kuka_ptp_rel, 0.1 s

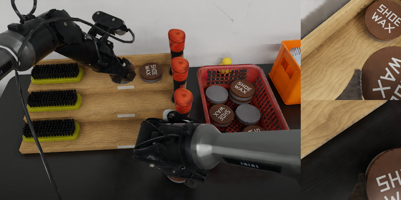R joints 60 117 -81 -25 63 106, 263 -14 34, 27 -21 -94, -56 -83 2, 66. L joints -14 108 -91 -25 45 39, 467 113 156, 42 -41 -81, -68 -73 1, 65. Camera 0 34 569, 66 2 -75, -3 -100 -4

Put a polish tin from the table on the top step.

R: PTP_REL {A1 -0.26, A2 0.61, A3 0.05, A4 0.20, A5 -0.50, A6 -0.27}
R: GRIP(54.9)
L: PTP_REL {A1 0.22, A2 1.41, A3 -1.28, A4 -0.20, A5 -0.04, A6 0.35}
L: GRIP(57.8)
